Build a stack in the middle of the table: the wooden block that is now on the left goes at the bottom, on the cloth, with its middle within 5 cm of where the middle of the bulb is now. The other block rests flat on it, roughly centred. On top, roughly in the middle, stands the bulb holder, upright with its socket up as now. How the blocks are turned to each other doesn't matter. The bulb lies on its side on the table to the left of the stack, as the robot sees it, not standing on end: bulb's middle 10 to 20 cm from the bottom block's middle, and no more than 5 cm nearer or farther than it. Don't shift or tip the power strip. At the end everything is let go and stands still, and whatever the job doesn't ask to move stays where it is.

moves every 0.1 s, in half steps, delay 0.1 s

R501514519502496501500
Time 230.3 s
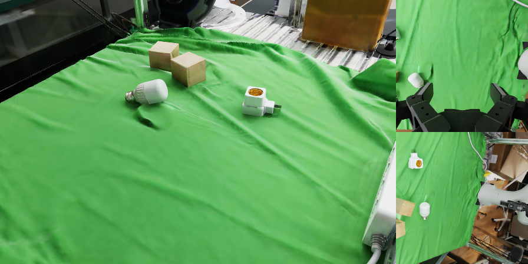C539 R463520344500600499449499414085e400437244

R502530538502492501500
R503548559502486501500
R503568573499482502500
R504576578497480503500
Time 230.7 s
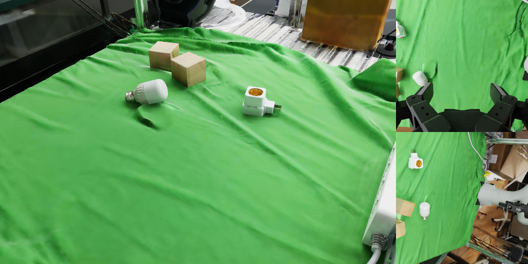C539 R464522349502600501451502413085e402435247

R504580580495480505500
R504578584495480505500
R506572586497480505500
R507570589497480505500
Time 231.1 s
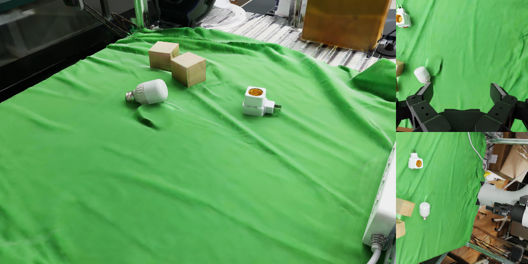C539 R464532359502600501459502409085e409431258

R507570589497480505500
R508570587497480505500
R507572589497480505500
R507574589498480506500
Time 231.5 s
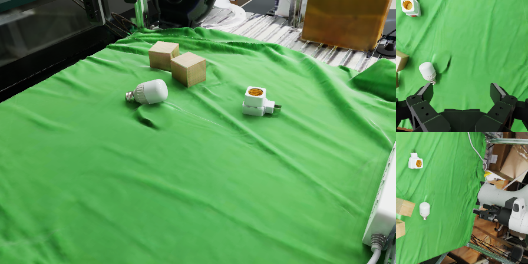C539 R465541370502600500468501405085e416429272

R505574588498480506500
R505576588498480506500
R505576588498480506500
R505576588499482504500
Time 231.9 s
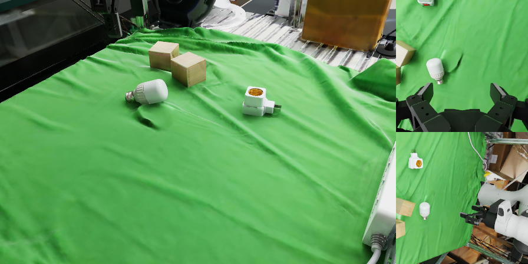C539 R466550381502600500477501403085e423429286

R504576584499482504500
R505572576499484504500
R505564566497486503500
R505554557499488504500
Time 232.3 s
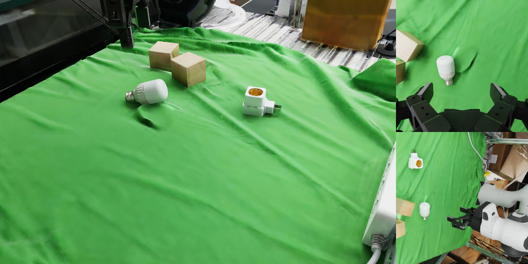C539 R466560392501600500484500401085e428433299

R505542545499490502500
R505536536499490502500
R502532530499492502500
R502530525499492502500
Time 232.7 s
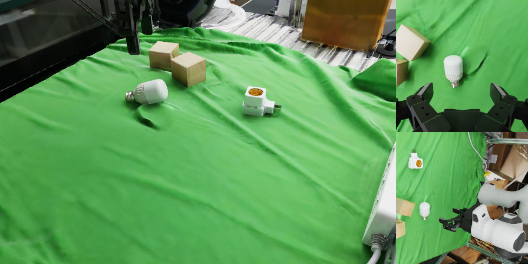C539 R467565397500600500488500401085e431436306

R502528523499492502500
R503530521500492500500
R503530521500494500500
R503530521500494500500
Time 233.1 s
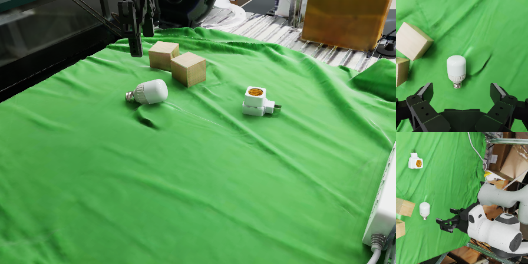C539 R467567400500600500490500401085e432437309

R501526519500494500500
R502522515
R503516511
R504514509
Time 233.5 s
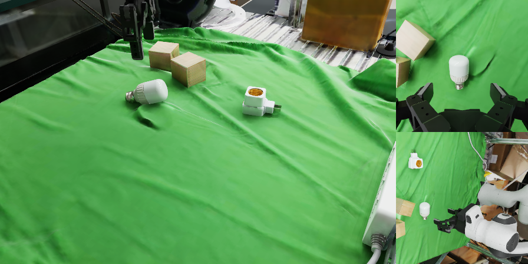C539 R467569401500600500491500400085e433438311

R502512509
R502512509
R502512507
R503510505
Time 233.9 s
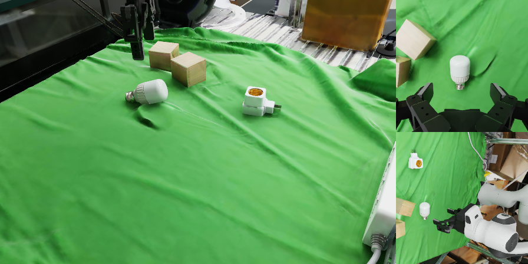C539 R467570402500600500492500400085e433438312

R501506502
hold
hold
hold
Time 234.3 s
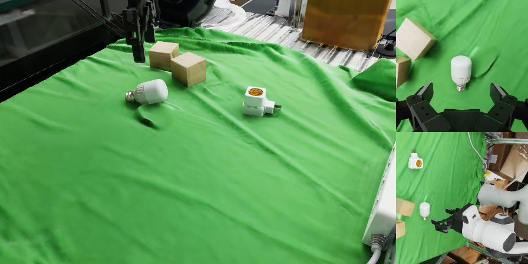C539 R467571402500600500493500400085e434439313

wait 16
R499502496
R499502496
R499502496
R498530501
R494558507
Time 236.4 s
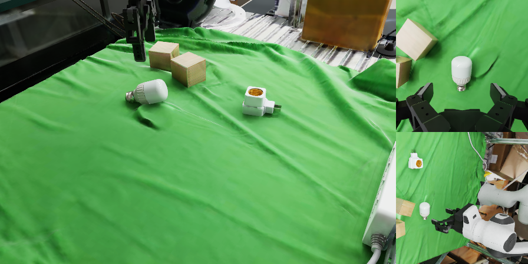C539 R467571402500600500493500400085e434439313

R495586509
R498608514
R502614515
R504608516
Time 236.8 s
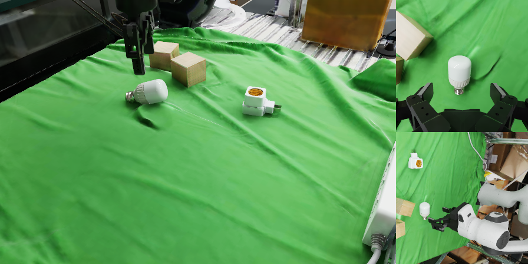C539 R466579401500600499494499400085e435442317

R506592516
R505576520
R506558522
R508546525
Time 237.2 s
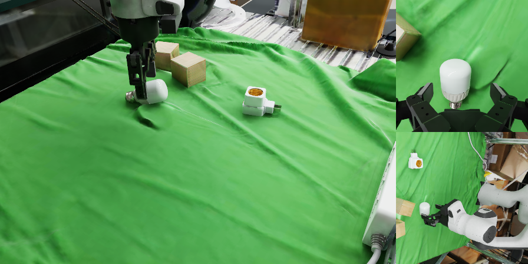C539 R466591400500600499494499400085e438447323

R508534525
R508528525
R506524522
R506522522
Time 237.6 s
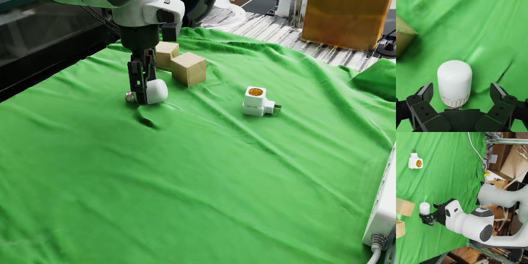C539 R466594400500600499494499400085e439449325

R506522522500504500460
R506520522500504500460
R506520522500504500460
R505520520500504500460
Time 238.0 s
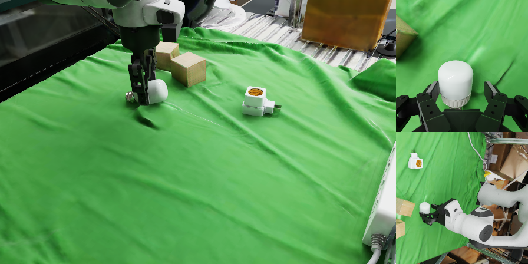C539 R466595401500600499493499400060e439449325

R505516514500502500460
R500514506500502500460
R500514500500500500460
R498512499500500500460
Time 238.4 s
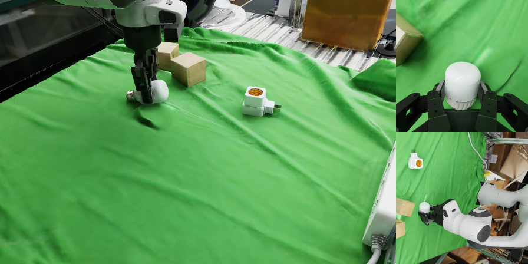C539 R467595403500600500492500400047e439450327

R498512499
R498512499
R498512499
R498512499
R494488500
R489466501
R465452515
R443442526
R429434533
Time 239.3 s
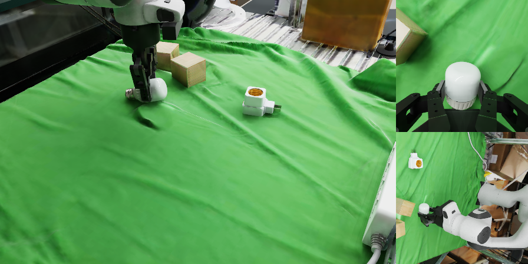C539 R465594405500600500492500400047e438450327

R418442536
R415452537
R418464536
R422480535
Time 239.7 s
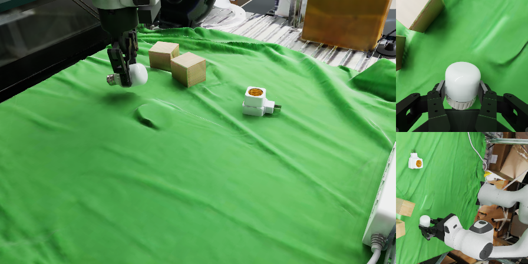C539 R453589412501600501492501400047e433449327

R432490531
R443498528
R454504525
R468504520
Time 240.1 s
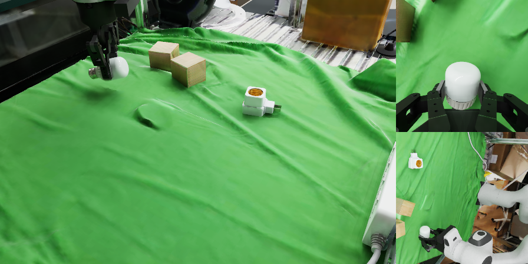C539 R442588417501600501492501400047e430450329

R476506514
R482506512
R485506508
R485506508
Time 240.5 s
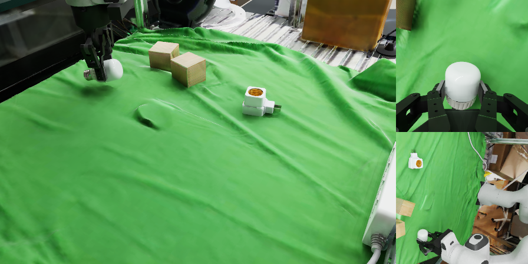C539 R438591420501600500492500400047e428452332

R485504508
R485504508
R485504508
R488500507
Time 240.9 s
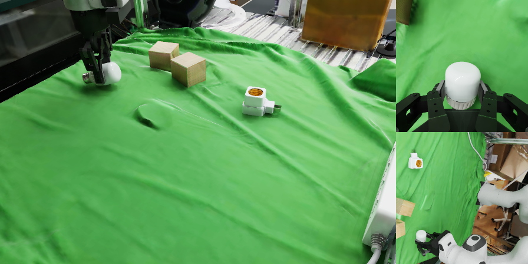C539 R437594421501600500492500400047e428454334

R492494506
R495490505
R497488503
R497488503
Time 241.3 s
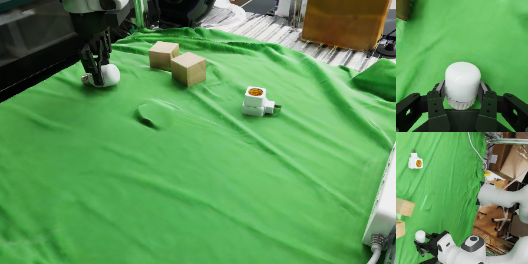C539 R436595421501600499492499400047e428455335

R495488503
R496488501
R496490499
R499492496
R502492494
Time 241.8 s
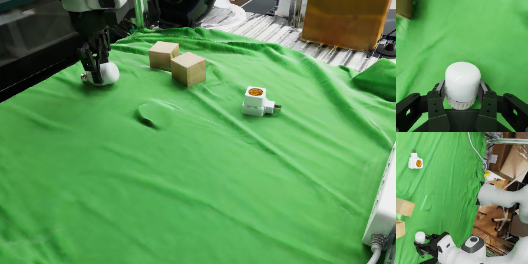C539 R435594422500600500492500400047e428455335

R503492495
R502492494
R502494494
R499496496
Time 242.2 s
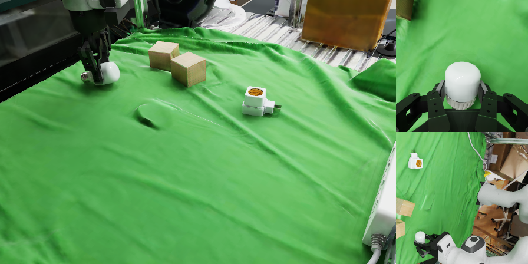C539 R436594422500600500492500400047e428454334

R499498496
R499500496
R499500496
R499500496
R499500496
R499500496
R499500496
hold
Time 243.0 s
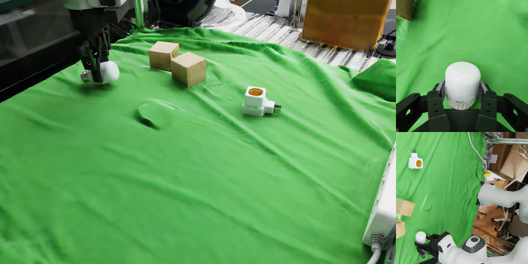C539 R436593422500600499492499400047e428454334

hold
hold
hold
hold
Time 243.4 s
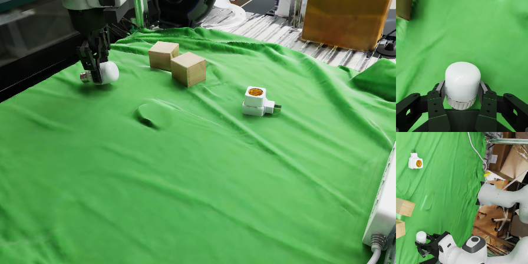C539 R435593421500600499492499400047e428454334

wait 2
R500506506
R502512509
R501516511
R501520513
R501522513
R501524513
R501526513
R500524515
R502522515500500500538
R502520515502500501538
R502520517502500501538
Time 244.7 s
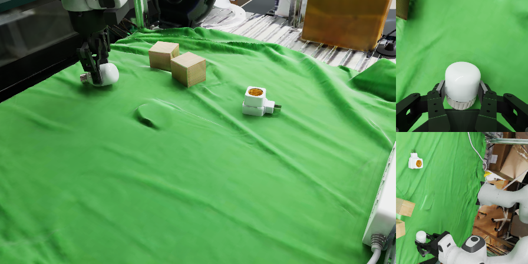C539 R435594421500600499492499400051e428454334

R502520517502500501530
R502518515500500500518
R503514513500500500505
R503508513
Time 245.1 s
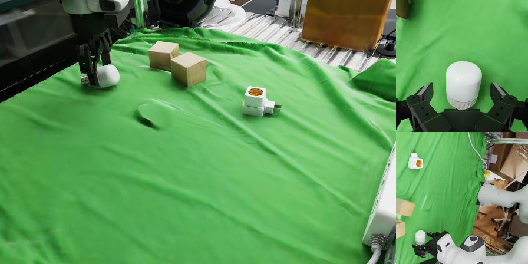C539 R435596421500600499492499400085e428455335

R502502509
R501498504
R500496500
R501496496
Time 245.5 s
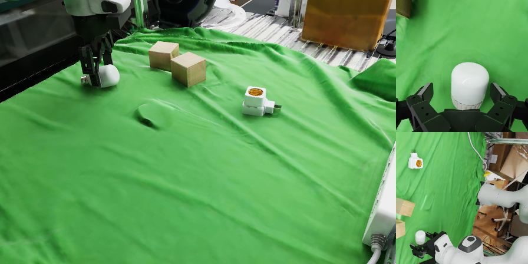C539 R436597423500600500492500400085e429457336

R501496496
R499496496
R501470490
R500444485
R500404485
R500370484
R525364498498506501500
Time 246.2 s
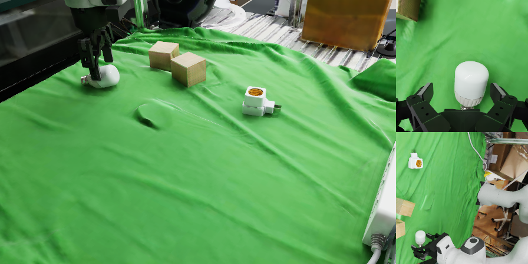C539 R436591424500600500492500400085e428454334

R551374512499510502500
R570412525499514504500
R579448536499516504500
R573476538498514506500
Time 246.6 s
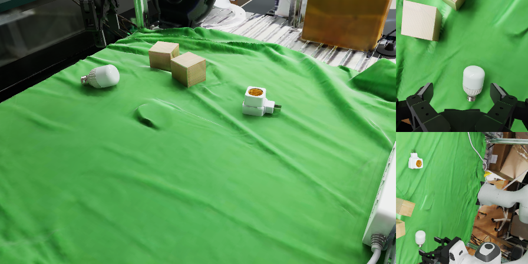C539 R444573427503600501488501401085e429448327

R569498545498514508500
R565510551498514508500
R562516554498514508500
R560522555498514508500
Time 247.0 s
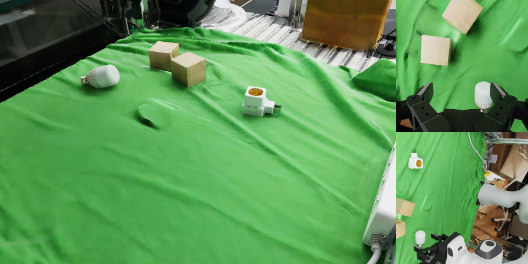C539 R457570433504600500481501402085e432451330

R553524551498512508500
R544524545498512508500
R533522540500510508500
R523518531500508508500
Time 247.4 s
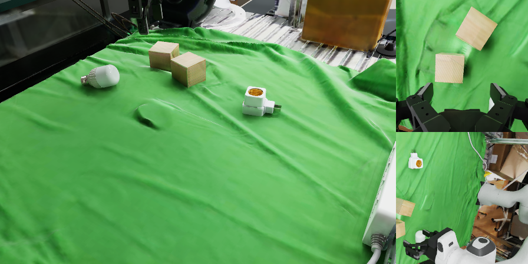C539 R466573439504600499476500403085e436458335

R512518524500506508500
R507516519500506508500
R502516515500506508500
R503516513500506508500
